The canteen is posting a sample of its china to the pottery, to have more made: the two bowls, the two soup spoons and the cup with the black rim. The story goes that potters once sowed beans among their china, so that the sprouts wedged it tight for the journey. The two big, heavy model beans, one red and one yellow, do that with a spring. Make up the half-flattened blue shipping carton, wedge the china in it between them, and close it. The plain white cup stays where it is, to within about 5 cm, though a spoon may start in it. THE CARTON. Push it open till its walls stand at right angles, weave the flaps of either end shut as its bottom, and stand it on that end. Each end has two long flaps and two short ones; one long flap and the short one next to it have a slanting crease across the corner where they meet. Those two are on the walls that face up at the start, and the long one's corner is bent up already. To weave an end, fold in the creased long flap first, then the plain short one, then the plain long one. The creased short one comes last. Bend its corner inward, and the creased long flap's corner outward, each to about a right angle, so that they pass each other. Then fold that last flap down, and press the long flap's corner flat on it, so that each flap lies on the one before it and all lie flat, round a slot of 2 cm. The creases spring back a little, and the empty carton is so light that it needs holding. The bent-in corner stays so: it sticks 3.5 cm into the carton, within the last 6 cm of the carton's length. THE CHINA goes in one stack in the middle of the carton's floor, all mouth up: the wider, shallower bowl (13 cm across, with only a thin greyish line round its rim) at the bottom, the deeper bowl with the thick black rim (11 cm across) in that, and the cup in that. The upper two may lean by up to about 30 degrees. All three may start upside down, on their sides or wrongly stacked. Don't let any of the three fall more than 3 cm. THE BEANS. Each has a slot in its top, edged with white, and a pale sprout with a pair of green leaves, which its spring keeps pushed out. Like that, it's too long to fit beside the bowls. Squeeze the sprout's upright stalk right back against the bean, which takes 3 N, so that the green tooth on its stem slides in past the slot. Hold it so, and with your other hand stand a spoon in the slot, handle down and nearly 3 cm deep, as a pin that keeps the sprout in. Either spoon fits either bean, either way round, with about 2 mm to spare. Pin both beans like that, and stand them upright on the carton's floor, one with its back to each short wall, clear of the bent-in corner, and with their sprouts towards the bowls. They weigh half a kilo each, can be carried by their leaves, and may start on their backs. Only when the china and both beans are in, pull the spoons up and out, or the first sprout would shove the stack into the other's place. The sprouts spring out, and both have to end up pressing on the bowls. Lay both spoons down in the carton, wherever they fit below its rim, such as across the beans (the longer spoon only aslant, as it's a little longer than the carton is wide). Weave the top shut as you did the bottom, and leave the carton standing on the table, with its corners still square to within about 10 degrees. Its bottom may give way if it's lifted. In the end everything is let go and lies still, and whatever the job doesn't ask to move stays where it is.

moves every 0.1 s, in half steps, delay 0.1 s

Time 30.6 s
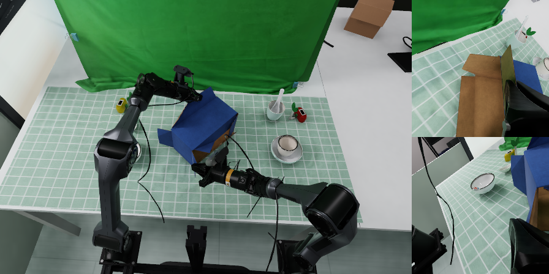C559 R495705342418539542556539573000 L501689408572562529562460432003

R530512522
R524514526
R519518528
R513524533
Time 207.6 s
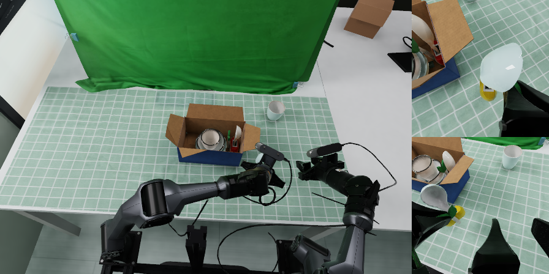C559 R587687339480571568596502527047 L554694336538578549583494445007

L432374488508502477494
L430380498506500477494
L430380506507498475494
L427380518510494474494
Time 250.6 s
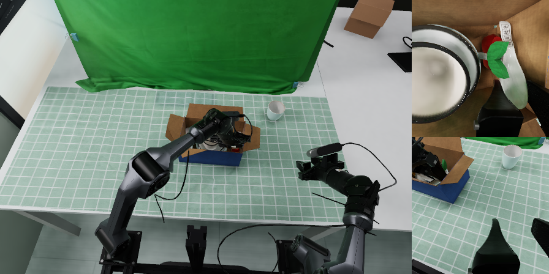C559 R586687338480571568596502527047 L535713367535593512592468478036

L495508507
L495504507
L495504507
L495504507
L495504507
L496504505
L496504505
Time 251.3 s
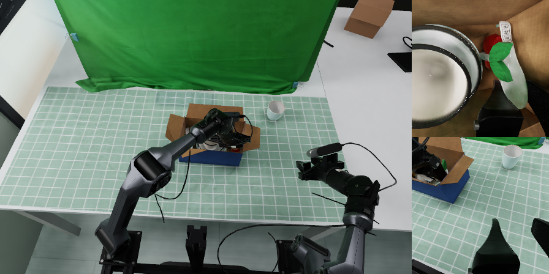C559 R586687338480571568596502527047 L535713367534593511592469478036

L496504505
L496504505
L496504505
L496504505
L496504505
L497504503
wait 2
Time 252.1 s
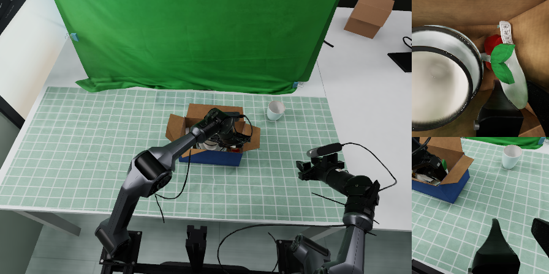C559 R586687338480571568596502527047 L535714367534593511593469478036

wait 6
L500500500500500500514
L500500500500500500509
hold
hold
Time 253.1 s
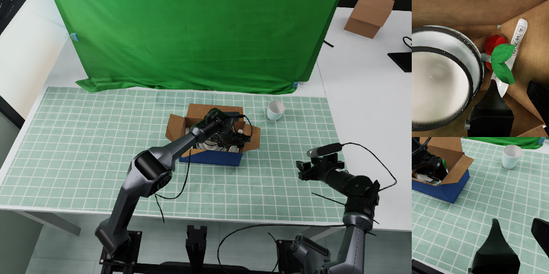C559 R586687338480571568596502527047 L535714367534593511593469478045

hold
hold
R456506505499486502494 L498484499
R412512508500474504494 L496466499
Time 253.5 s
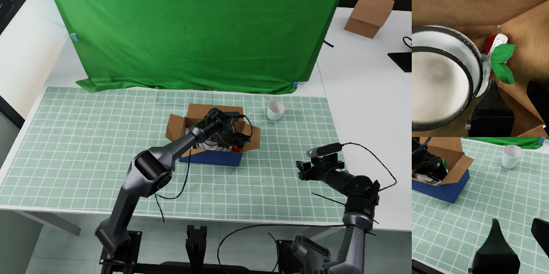C559 R585687339479571567596502528045 L535713367534593511593469478045

R383514506502466507488 L492452497
R377514504501468509488 L492446497
R377512504501470509488 L492428497507498492500
R376510505498474510488 L492412497514498484500
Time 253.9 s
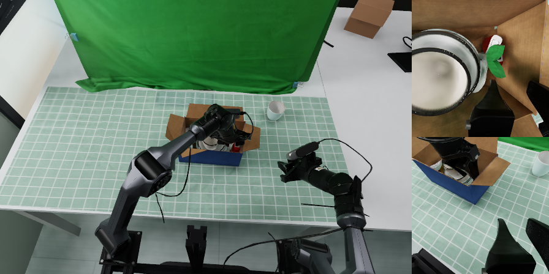C559 R564689339462568562588505548028 L534707367534594511592470476045

R378514506496478511488 L492400497518498479500
R378518508493480512488 L494400500520498475500
R378520512493484512489 L454418498521516482494
R377518516493488512491 L414436496521534489494
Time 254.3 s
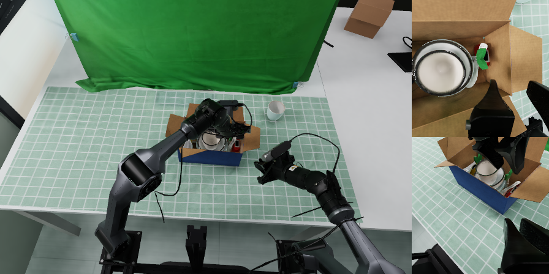C559 R543692339449568553579512560010 L531692367543588520589463472043

R378518530491494512494 L383456493522542493488
R379518538492498510495 L372470493521542495488
R420512532495502507500 L371482491524536494488
R461504520 L373486491524530494488
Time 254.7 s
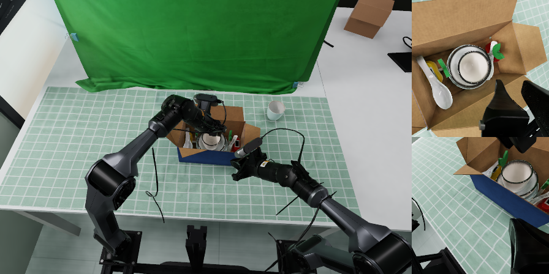C559 R524696343444568547576521561000 L508686366549585518579466448026

R488498510 L373490491526522493488
R493498506503500499504 L372490493528516493488
R495498507 L372490495530508494491
R496498505 L372490495532502495493
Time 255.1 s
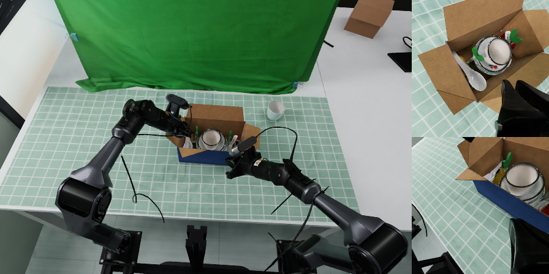C559 R524696344444567548577521560000 L485686365553581524572472436007

R496498505 L370488494534492495495
R496498505 L369486496533486497500
R494498504 L417488499522488498500
R494498504 L464490499511494498500
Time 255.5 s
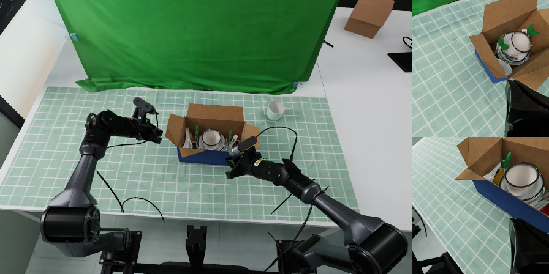C559 R524697344444567548577521560000 L463684365551576540575483436000

R494498504 L496494499506498496500
R496498505 L505496498
R496498505 L505498498
R496498505 L504496500
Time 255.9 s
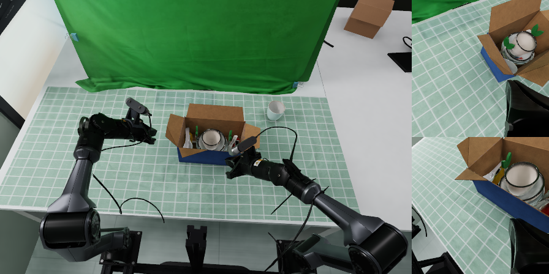C559 R524697344444567548577521560000 L462684365552575541575484436000

R496498505 L504496500
R494498504 L504496500
R494498504 L504496500
R496498505 L504496500
R496498505 L504496500
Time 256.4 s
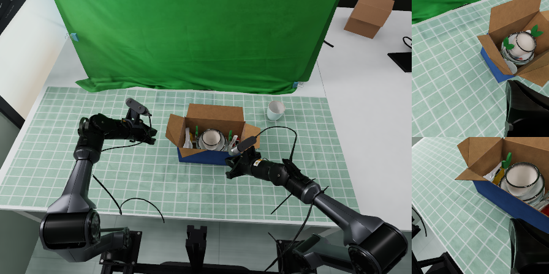C559 R524697344444567548577521560000 L462684365552574542575484436000

R496498505
R497498503
R497498503
R497498503
R497498503
R497498503
R497498503
R497498503
R488506515
R481516527
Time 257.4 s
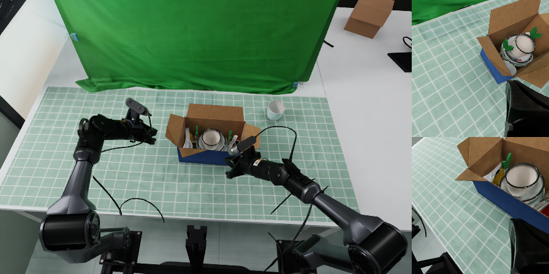C559 R523697345444568549577520560000 L463683365552574543575484436000

R487504542
R495488554
R501480560
R503488561
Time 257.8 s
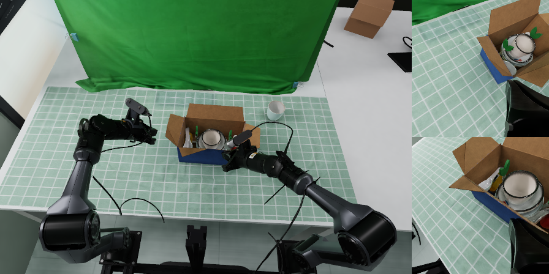C559 R521696353445567550577519560000 L463683365552574543575484436000

R501496560
R501500562
R501512560
R502522558
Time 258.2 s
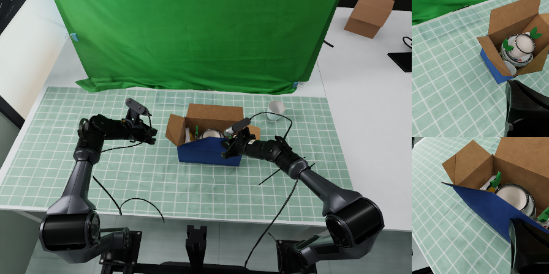C559 R521697363444567549577519561000 L463683365552574543575484436000

R505540544
R505552534
R506540519
R507524511
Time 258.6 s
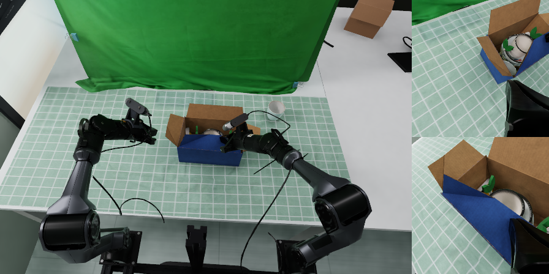C559 R521702369443567548576520562000 L463683365552574543575484436000

R529490479503500503500
R552462451507502505500
R576448434510502508500
R584440429511502510500
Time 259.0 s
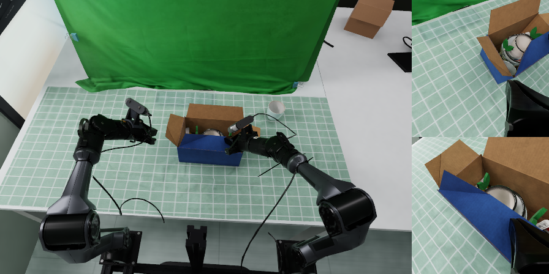C559 R528698365444564553578518560000 L463683365552574543575484436000

R593458434508506514500
R599474439506508513500
R605500458500512517500
R607516471498514518500
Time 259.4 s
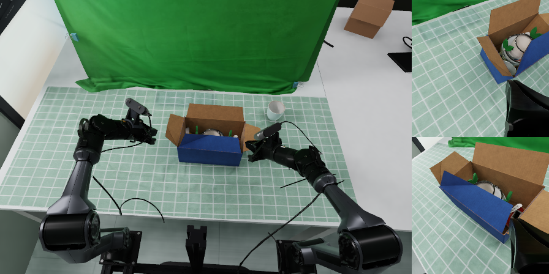C559 R547693357445558560581521555000 L463683365552574543575484436000

R587540502491508524500
R565554526485502529500
R524564551483490528500
R494562568486482527500
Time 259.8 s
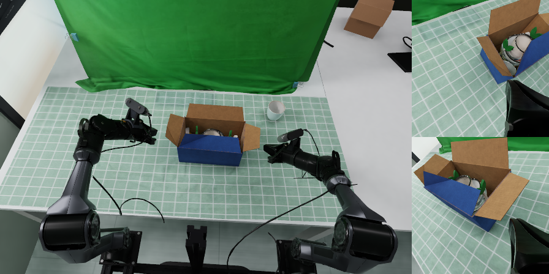C559 R561703361441557558581536547000 L463683365552574543575484436000

R470532557495484519500
R458506538500490513500
R453468519504494508500
R454444509502496505500
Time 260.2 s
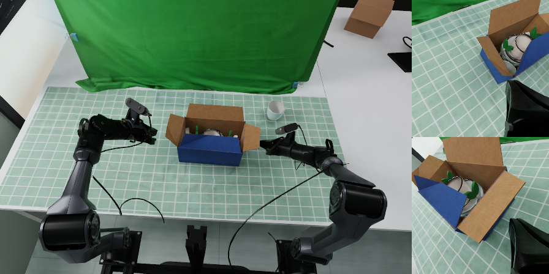C559 R556707369434555552575542551000 L463683365552574543575484436000

R454436509
R450434507
R442446508
R436454512
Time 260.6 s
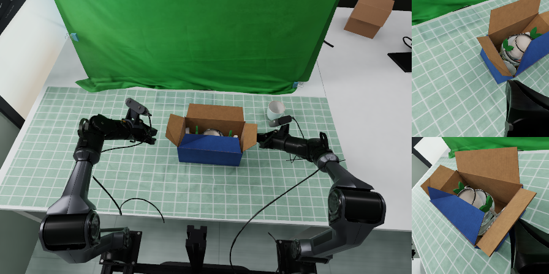C559 R549699371434554552575543550000 L463683365552574543575484436000

R432468517
R431476519
R432498516
R433518509
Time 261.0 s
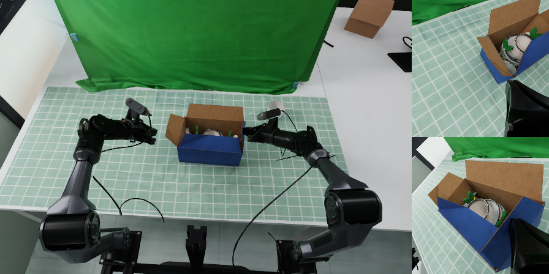C559 R538695375435554553575541551000 L463683365552574543575484436000

R443540504
R454552502500498504500
R471540498
R485524494
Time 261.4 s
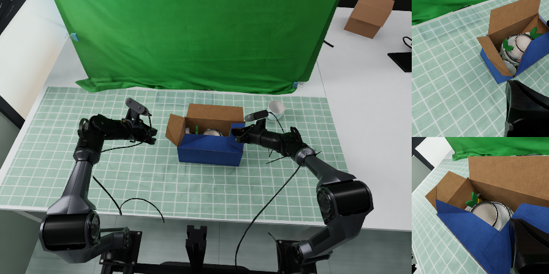C559 R531701376434553554575542551000 L463683365552574543575484436000

R512474513500500511500
R535434532502500518500
R548410560502498522500
R553402577502494524500
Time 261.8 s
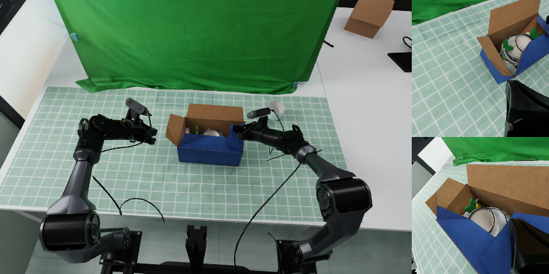C559 R536694383432548556574545550000 L463683365552574543575484436000

R547428581496488518500
R541450579491484514500
R526490574485482507500
R515518569482480504500
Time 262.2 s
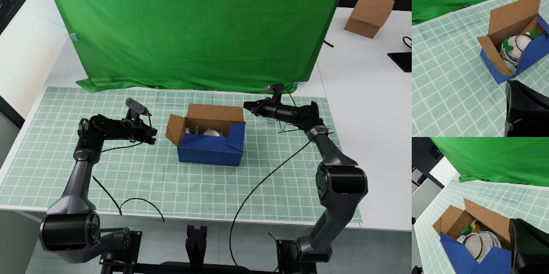C559 R544684399427543553568552552000 L463683365552574543575484436000

R494564557474478501500
R479598546470476502500
R463584525476482502500
R450556509487488501500
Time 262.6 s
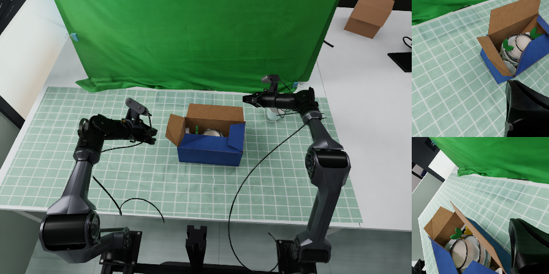C559 R543698411423549540563559550000 L463683365552574543575484436000

R453508483496492500500
R464474465
R480460450
R488452440
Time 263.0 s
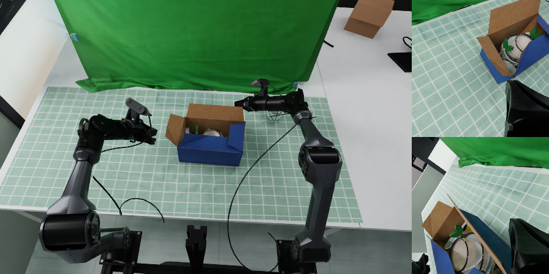C559 R536699406421551535561561550000 L463683365552574543575484436000

R490460434
R488466427
R484482424
R478492421500496504500
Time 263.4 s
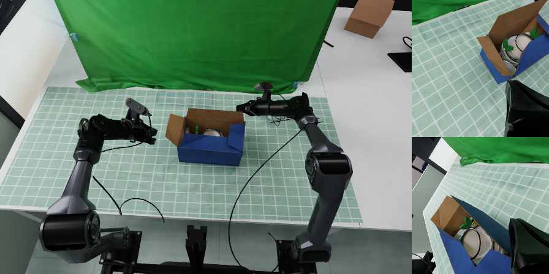C559 R537695397423551537563560549000 L463683365552574543575484436000

R475510425500496504500
R471522428500494504500
R474538439501494503500
R476548450501494503500
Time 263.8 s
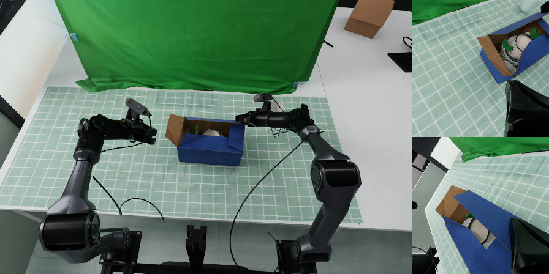C559 R535698386423551537563560549000 L463683365552574543575484436000

R482534468501494503500 L529518515496502500500
R485518477501494503500 L558534528491506501500
R520484456504500489517 L576548541490506503500
R555460431510506474517 L580552549493504506500
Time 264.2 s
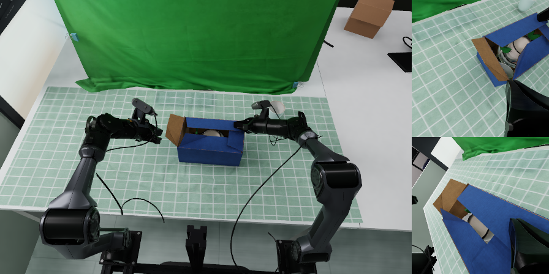C559 R535701383423550539564559550006 L470687367554575538574481435000

R586456410512512462524 L581554547495502507500
R607460407514518456515 L580556542495502507500
R616474406514524456516 L553538530498502506500
R617484403514526456511 L525520520
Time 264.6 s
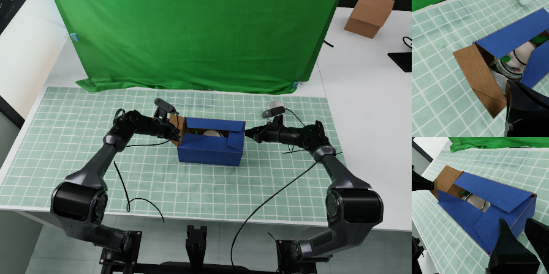C559 R550693368440563549579538549034 L483697373552578535573480435000

R617484403516532461505 L507504511
R617480403520536465500 L501500509
R577486435515524478500 L499502508
R538494467506512489500 L499500508
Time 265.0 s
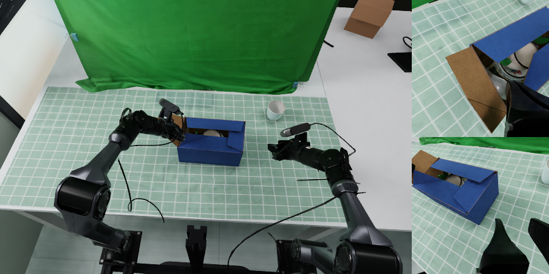C559 R568690353463567564592515537039 L484697373552578535573480435000

R512502490 L499500508
R504504495 L499502508
R502502494 L499502508
R502502494 L499500508
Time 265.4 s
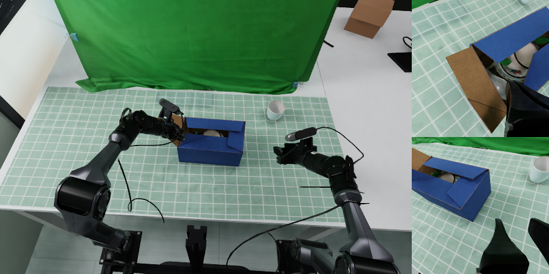C559 R569690353465567565592514536039 L484697373552578535573480435000

R502502494 L499502508
R502502494 L499502508
R502502494 L499500508
R502502494 L499500508
R502502494 L499502508
R502502494 L499502508
R500502496 L499502508
R500502496 L499502508
L499502508
L500500506
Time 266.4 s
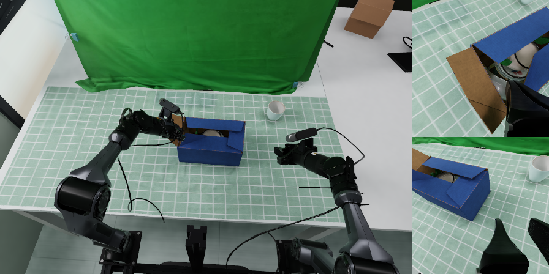C559 R570690352465567565593514535039 L484697374552578535573481434000

L500500504
hold
hold
hold
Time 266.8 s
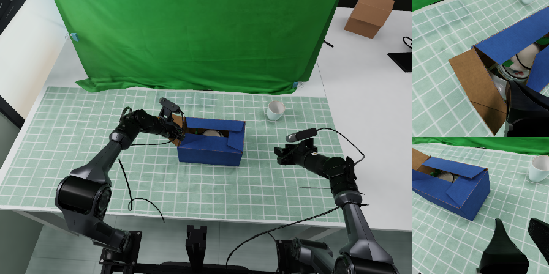C559 R570690352465567565593514535039 L484697374551578535573482434000

L510510502500498500500
L520522503
L526506486
L525488467
L526488448
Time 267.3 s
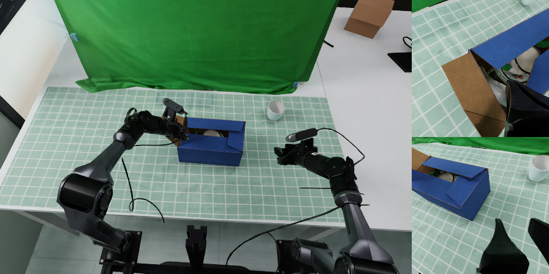C559 R570690352465567565593514535039 L488698374551578536574482435000

L525490437
L519498447
L511502466
L467496462491480501500
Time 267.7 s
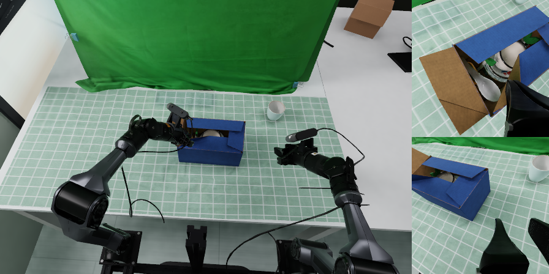C559 R570690352465567565592514535039 L491696367550578537574483435000

L430486446487458501500
L415488441484444503500
L416494445483440505500
L426504453484440503500
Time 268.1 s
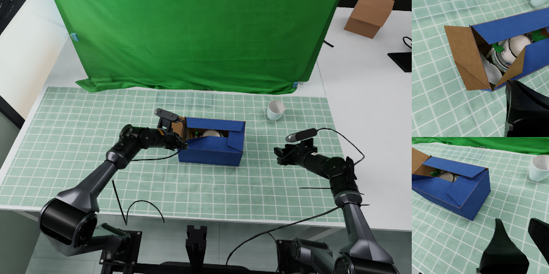C559 R570690352465567565592514535039 L480693361539581544589480458000

L432510460486440503500
L439514469490442503500
L443516475493442502500
L448518485497442503500
